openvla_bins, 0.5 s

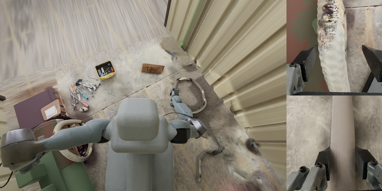R 348 -35 1585, 14 -28 95, 97 21 -8, 34. L -640 334 1021, -3 -4 100, 91 -41 1, 67. Camera 1514, 0 -31 -95

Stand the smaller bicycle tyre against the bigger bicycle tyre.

128 128 128 128 128 128 0 140 111 115 127 127 128 172
